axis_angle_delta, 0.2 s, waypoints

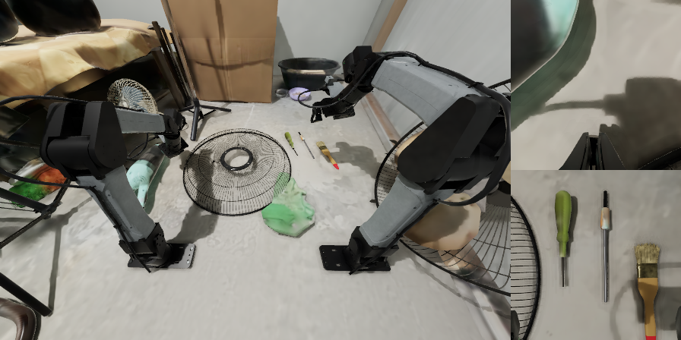R 457 -269 225, 51 11 -85, 22 -98 0, 98. L 426 404 53, 28 42 -86, 78 -63 -5, 6. Camera -69 -3 548, 62 2 -78, 1 -100 -1

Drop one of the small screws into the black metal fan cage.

right gripper: 9.8
left position: 0.3 -5.0 4.5; rotation: -0.20 -0.06 -0.98 11.7; gripper: 0.2
